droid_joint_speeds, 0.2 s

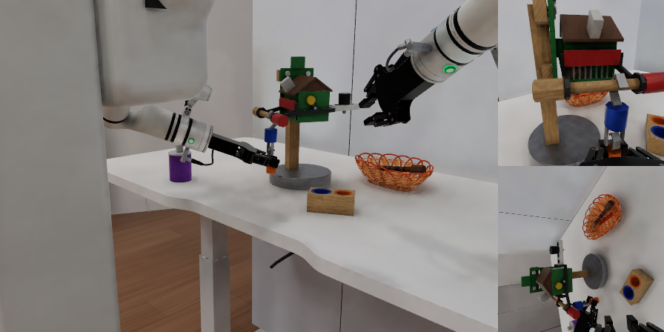R joints -10 87 -76 -81 106 88 0, 264 -248 199, 35 78 -53, -22 -48 -85, 24. L joints 10 -113 152 78 118 -21 -130, 317 4 70, 76 -55 -35, -59 -81 -2, 21. Camera -362 -607 282, 69 68 -24, 70 -71 0

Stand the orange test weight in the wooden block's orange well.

[0.00, 0.00, 0.00, 0.00, 0.00, 0.00, 0.00, 0.61, 0.08, 0.02, -0.03, 0.12, -0.01, 0.08, 0.08, 1.00]
